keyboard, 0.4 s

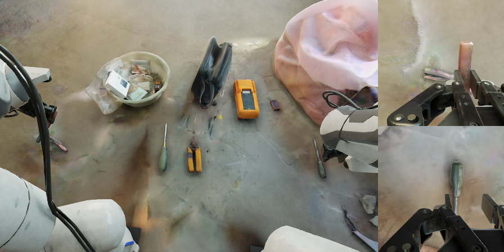R 458 752 284, 0 100 0, -100 0 7, 45. L -515 748 437, 1 100 1, 99 -1 -13, 16. Camera 853, -1 88 48, 100 1 0

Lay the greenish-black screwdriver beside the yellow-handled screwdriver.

L> x16
